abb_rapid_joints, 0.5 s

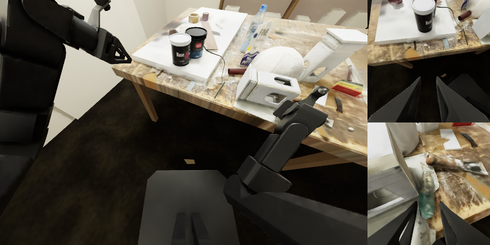R joints -10 -4 -31 -118 16 -8 76, 475 -425 25, 53 -53 -66, -71 -70 -1, 45. L joints 47 -45 -25 114 65 9 -88, 569 216 210, 53 -38 -76, -58 -81 0, 32. Torso joints 140. Base. Camera 216 26 392, 51 0 -86, -1 -100 0
T_ROB_R: MoveAbsJ [-10.5,-3.8,-30.9,-117.6,15.5,-8.1,76.2], vmax, fine, tool0;
T_ROB_R: g_MoveTo 45.2;
T_ROB_L: MoveAbsJ [47.5,-44.5,-25.1,114.5,65.1,8.5,-88.2], vmax, fine, tool0;
T_ROB_L: g_MoveTo 31.8;
Set_torso [140.0];
Set_base [0.0,0.0,0.0];

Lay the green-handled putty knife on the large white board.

T_ROB_R: MoveAbsJ [-10.1,-3.6,-30.5,-117.0,15.1,-8.1,76.2], vmax, fine, tool0;
T_ROB_R: g_MoveTo 46.5;
T_ROB_L: g_MoveTo 32.5;
Set_base [-0.1,0.0,0.0];
